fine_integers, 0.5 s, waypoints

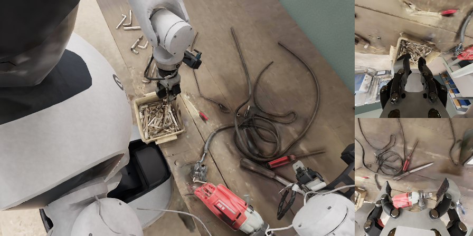R 460 -348 220, 55 14 -82, 26 -97 1, 120. L 253 58 97, -13 -22 -97, 29 -94 17, 18. Camera 145 -233 775, 14 30 -94, 91 -42 0
46023,-34784,22010,-29066,-3922,-9142,12020,25306,5802,9660,29018,4135,-2394,1793

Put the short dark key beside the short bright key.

46023,-34784,22011,-29066,-3922,-9143,12020,22603,281,8230,29881,3029,-2972,1823
